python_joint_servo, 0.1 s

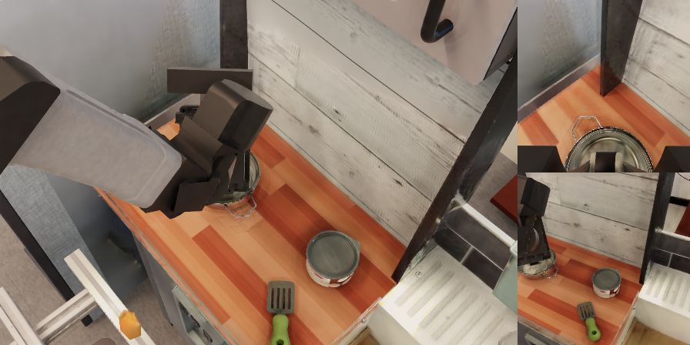R joints 6 110 47 14 -29 -29, 394 104 35, 53 54 -65, 72 -70 0, 29. Camera 147 -250 676, 37 41 -83, 75 -66 0
arm.servo_j([0.101, 1.913, 0.824, 0.250, -0.507, -0.501])
arm.gripper.move(0.029)

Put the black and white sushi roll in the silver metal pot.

arm.servo_j([0.100, 1.950, 0.825, 0.300, -0.492, -0.478])
arm.gripper.move(0.018)
